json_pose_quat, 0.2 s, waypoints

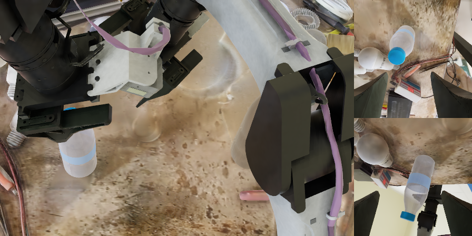R 381 10 137, -2 38 -92, -61 -74 -29, 87. L 276 79 213, 5 -35 -93, -100 1 -6, 61. Camera -12 8 703, 49 -12 -86, -6 -99 10
{"right": {"position": [0.381, 0.010, 0.137], "rotation": [0.180, -0.929, 0.315, 0.074], "gripper": 0.087}, "left": {"position": [0.276, 0.079, 0.213], "rotation": [0.109, 0.689, -0.702, 0.146], "gripper": 0.061}}

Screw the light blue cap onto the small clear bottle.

{"left": {"position": [0.277, 0.085, 0.211], "rotation": [0.103, 0.689, -0.702, 0.146], "gripper": 0.062}}
